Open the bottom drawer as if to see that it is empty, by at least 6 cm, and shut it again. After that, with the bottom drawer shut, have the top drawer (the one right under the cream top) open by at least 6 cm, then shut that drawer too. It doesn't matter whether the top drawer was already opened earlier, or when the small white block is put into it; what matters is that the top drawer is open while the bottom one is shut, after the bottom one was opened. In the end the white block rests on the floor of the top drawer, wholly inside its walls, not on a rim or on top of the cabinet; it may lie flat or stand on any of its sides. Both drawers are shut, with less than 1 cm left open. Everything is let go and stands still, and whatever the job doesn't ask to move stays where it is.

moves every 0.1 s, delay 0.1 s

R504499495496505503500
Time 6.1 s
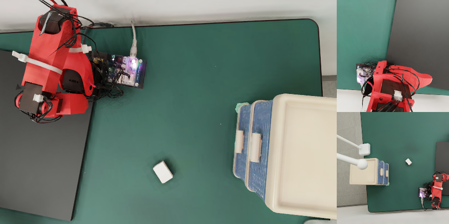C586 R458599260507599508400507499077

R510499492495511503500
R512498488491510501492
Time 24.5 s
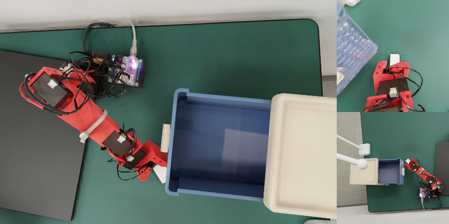C586 R494603231545578457419516444038

R503508495
R501504497500501500469
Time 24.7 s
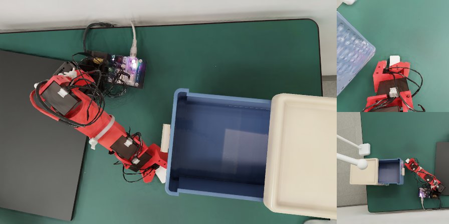C586 R495605230545578457419515444038

R500501498500501499469
R500500499499501499475
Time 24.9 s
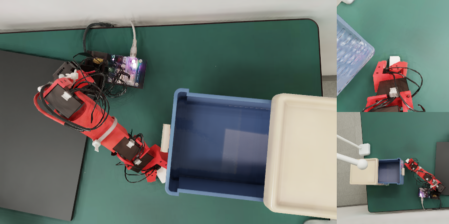C586 R495606230544578457418515444026

R500500500500500500489
R500500499500500500489
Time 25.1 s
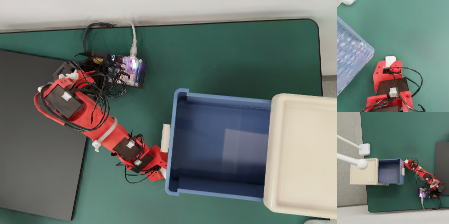C586 R495606230545578456418515444019

R499500499500500500489
R496491503499500498490
R493483506498500497490
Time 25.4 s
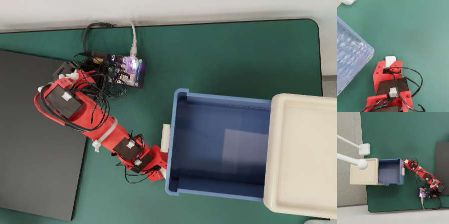C586 R495606230545578456418516444019

R488476508496501496490
R483475511496502496490
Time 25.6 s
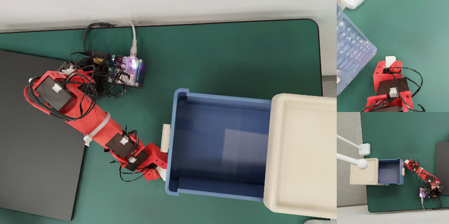C586 R494602231547576454419516444019

R489484507497502497490
R497495502
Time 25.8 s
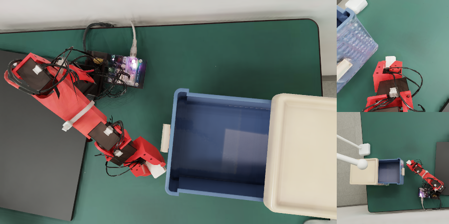C586 R491597233548573451418517445019

hold
hold
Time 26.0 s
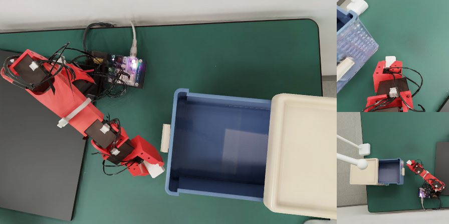C586 R491596233548572451418517445019

R497486502497498501490
R496472502494495501490
R498453500487493498490
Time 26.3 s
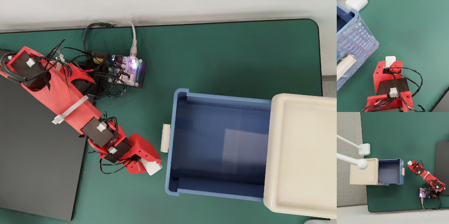C586 R489594234547574452419515443019

R497444501486491498490
R499440501484490497490
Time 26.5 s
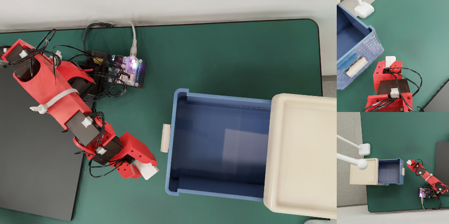C586 R489584234550571450423510437019

R500442503485489498490
R510456508489486496490
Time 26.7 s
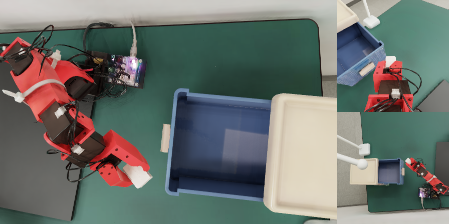C586 R488572235554564445427503432019

R521472513493483495490
R528488517497481496490
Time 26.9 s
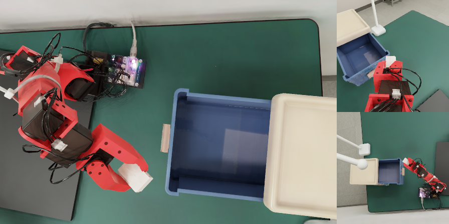C586 R490564237561559447434500425019

R531498518500481496490
R519501511501489499490
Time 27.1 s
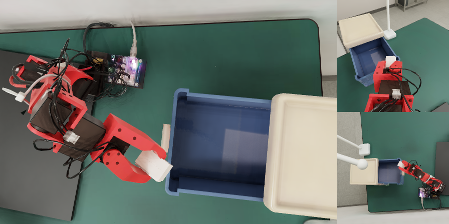C586 R496562240569557455446500416019

R519503510501490499490
R527506514501487498490
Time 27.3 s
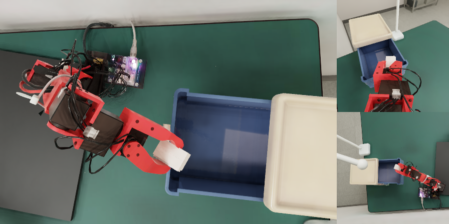C586 R500562242573556461453500412019

R520507510501491500490
R515510504501495501490
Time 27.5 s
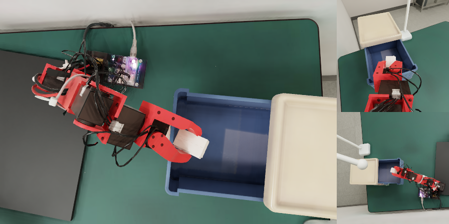C586 R505564245575558468460501408019

R518514502501496500490
R521522502502496504490
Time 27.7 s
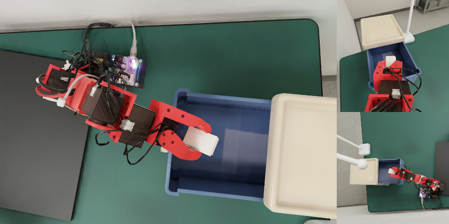C586 R508565245577556470463501407019

R520523500502497505490
R517523500502497506490
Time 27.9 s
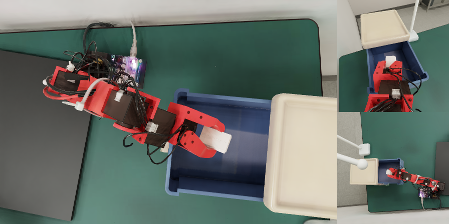C586 R514571245576560473465502406019

R515524500502497507490
R508521501503498510490
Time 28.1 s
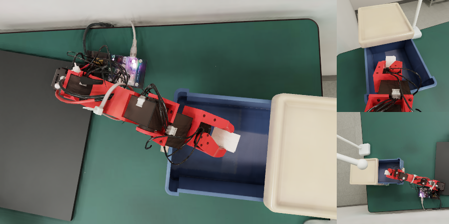C586 R516575245573563474466501406019

R502519501504499512490
R499512501503500509490
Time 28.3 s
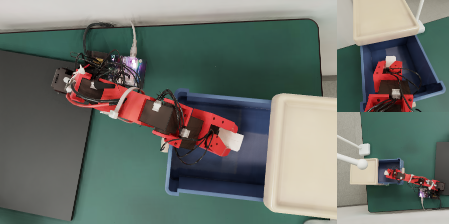C586 R517579245569569476466501406019

R498510501503499509490
R499506501502499507490
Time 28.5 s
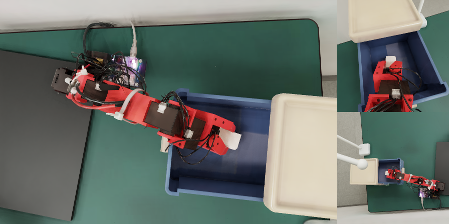C586 R517582245563575479466501406019

R500505501501500504490
R500502501500500501514
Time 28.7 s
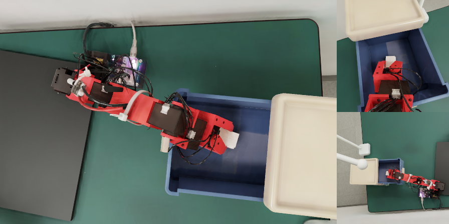C586 R517583245560577479466501406019

R499501500500500501511
R500500500500500500509
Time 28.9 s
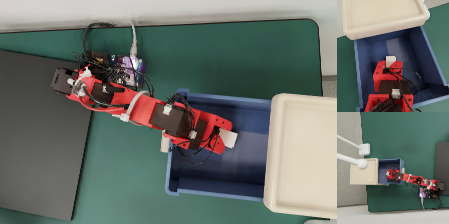C586 R517584245558579480466501406023

hold
hold
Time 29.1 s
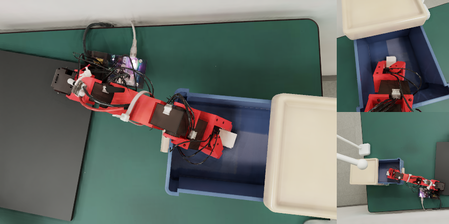C586 R517584245558579480466501406029

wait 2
R502492500498500493500
R505484500495499486500
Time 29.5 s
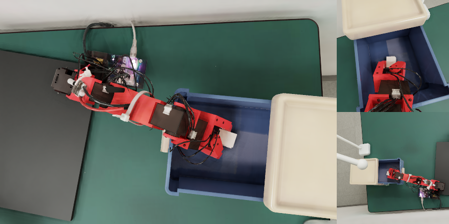C586 R517583245560578480466501406029

R501478499494500483500
R495476498494502483500
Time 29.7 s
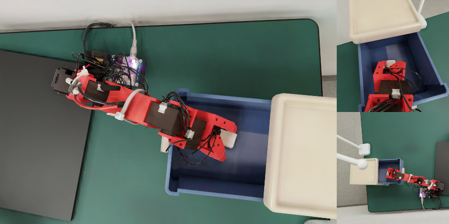C586 R518580245568569477466501406029

R484472495495505485500
R475470493495508486500
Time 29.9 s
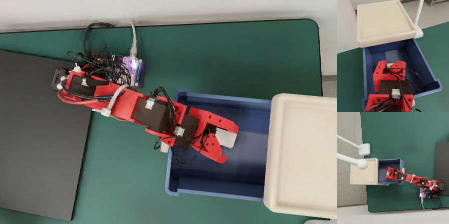C586 R516575244575560473465501406029

R475471492495508487500
R477475493495508489500
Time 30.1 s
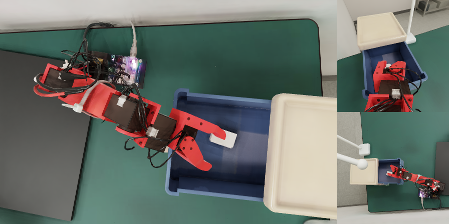C586 R510567243580548465459502409029

R487486496498505494500
R496496499
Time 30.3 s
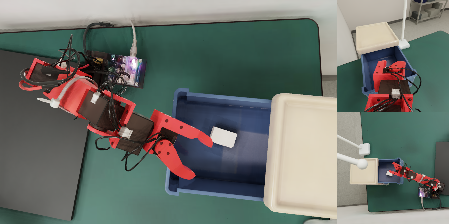C586 R507564242581544461456502410029

hold
hold
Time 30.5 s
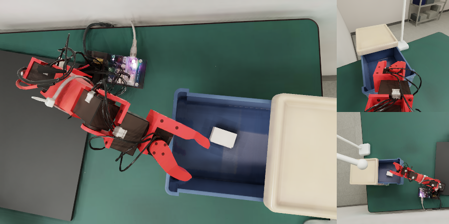C586 R506563242581543461456502410029

R490502500499502499500
R480503501499504498500
R473503503498506495500
